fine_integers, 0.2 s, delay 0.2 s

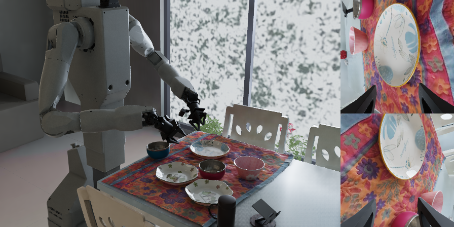R 503 53 125, 36 66 -66, 53 43 73, 50. L 445 302 97, 67 -49 -55, -58 11 -81, 51. Base. Head 0 56. Camera 1579 -1377 908, -59 73 -34, 78 63 0
50307,5303,12532,10321,25790,12512,5022,44541,30250,9657,-14218,20809,-12787,5056,0,0,0,0,9849

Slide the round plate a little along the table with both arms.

50895,9411,11113,6320,27844,10519,4625,44626,31356,8468,-11827,22592,-11335,4566,-2,-1,2,0,9873
